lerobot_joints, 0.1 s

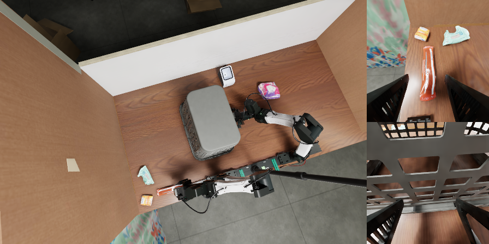R joints 32 119 65 6 -44 -37, 349 85 55, 7 83 -55, 100 -9 0, 92. L joints 85 56 19 -3 -2 0, 27 540 93, 6 75 -65, 100 -8 -1, 69. Camera 183 463 1190, 21 -7 -97, -29 -96 0
{"right_j1.pos": 31.8, "right_j2.pos": 119.0, "right_j3.pos": 65.1, "right_j4.pos": 6.1, "right_j5.pos": -43.5, "right_j6.pos": -37.0, "right_grip.pos": 98, "left_j1.pos": 84.8, "left_j2.pos": 56.5, "left_j3.pos": 18.8, "left_j4.pos": -3.1, "left_j5.pos": -1.8, "left_j6.pos": -0.5, "left_grip.pos": 74}

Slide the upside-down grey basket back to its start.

{"right_j1.pos": 31.7, "right_j2.pos": 118.8, "right_j3.pos": 64.9, "right_j4.pos": 6.5, "right_j5.pos": -44.1, "right_j6.pos": -37.0, "right_grip.pos": 99, "left_j1.pos": 84.8, "left_j2.pos": 56.5, "left_j3.pos": 18.8, "left_j4.pos": -3.1, "left_j5.pos": -1.8, "left_j6.pos": -0.5, "left_grip.pos": 75}
